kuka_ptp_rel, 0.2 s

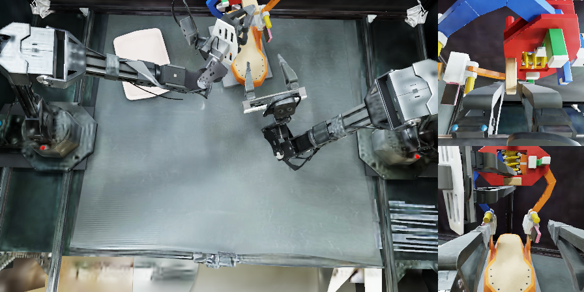R joints 10 23 34 -103 102 143, 143 -84 201, 92 25 29, 25 -97 7, 69. L joints 8 17 13 112 59 142, 242 -48 257, 87 -50 1, 0 1 100, 14. Camera -284 22 937, 28 0 -96, 2 -100 1

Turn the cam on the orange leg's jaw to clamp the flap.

R: GRIP(69.4)
L: PTP_REL {A1 -0.08, A2 0.17, A3 -0.08, A4 -0.03, A5 0.08, A6 -0.01}
L: GRIP(0.0)
